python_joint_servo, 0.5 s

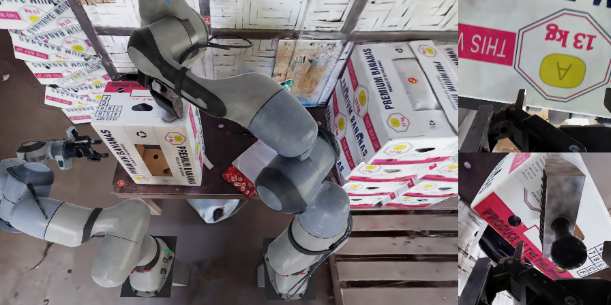R joints 26 10 20 -72 1 98 -8, 463 190 670, 12 24 -96, -81 59 5, 88. L joints -102 -68 146 -76 -26 68 -148, 436 534 261, 5 -100 0, 22 1 97, 88. Camera -137 -47 1293, 48 1 -88, 2 -100 0
right.servo_j([0.453, 0.182, 0.353, -1.262, 0.023, 1.707, -0.140])
right.gripper.move(0.088)
left.servo_j([-1.785, -1.190, 2.548, -1.333, -0.458, 1.190, -2.577])
left.gripper.move(0.088)

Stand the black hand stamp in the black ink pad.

right.servo_j([0.446, 0.171, 0.357, -1.272, 0.030, 1.703, -0.141])
right.gripper.move(0.064)
